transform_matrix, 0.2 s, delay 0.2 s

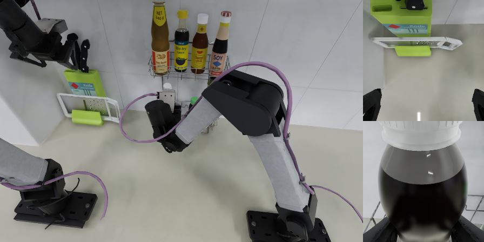R 376 52 108, 99 3 -16, 3 -100 4, 48. L 273 352 304, 45 1 -90, -1 -100 -1, 90. Camera -170 -30 548, 72 4 -69, 9 -100 4
right matrix: 0.158 0.033 0.987 0.376 0.047 -0.999 0.026 0.052 0.986 0.043 -0.160 0.108; gripper: 0.048
left matrix: 0.895 -0.012 0.445 0.273 -0.016 -1.000 0.005 0.352 0.445 -0.012 -0.895 0.304; gripper: 0.090

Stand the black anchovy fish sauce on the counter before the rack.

right matrix: -0.008 0.010 1.000 0.365 0.019 -1.000 0.010 0.049 1.000 0.019 0.008 0.120; gripper: 0.031
left matrix: 0.896 -0.012 0.445 0.273 -0.016 -1.000 0.005 0.352 0.445 -0.012 -0.896 0.304
